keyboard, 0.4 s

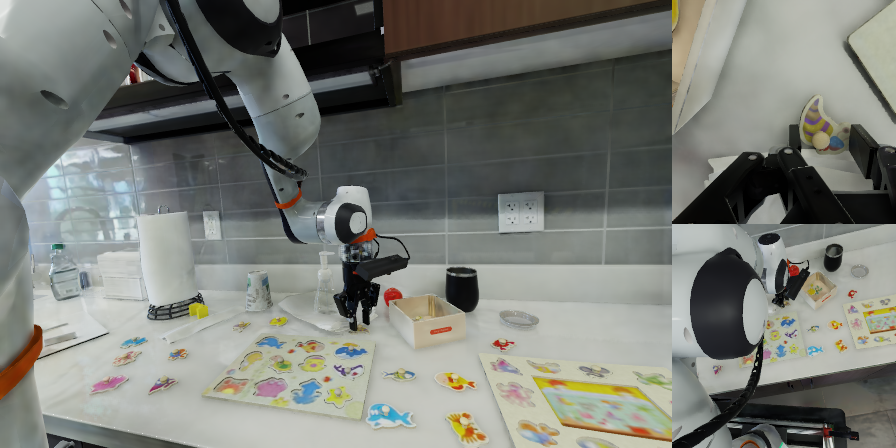R 38 331 663, 0 100 0, -79 -1 -61, 37. Camera 352, -1 11 99, 100 7 0

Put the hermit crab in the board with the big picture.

-
